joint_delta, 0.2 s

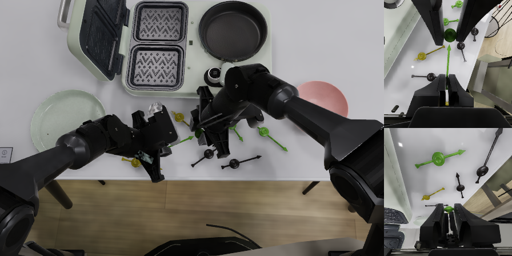R joints 37 111 -76 26 53 95, 276 11 65, -12 39 -91, -96 -29 0, 20. L joints -28 95 -41 -46 28 83, 250 91 45, 14 -42 -90, -95 -30 -1, 2. Camera 2 -4 857, 34 4 -94, 0 -100 -4

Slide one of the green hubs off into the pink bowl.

R500499494493509504493 L502502505504499500498
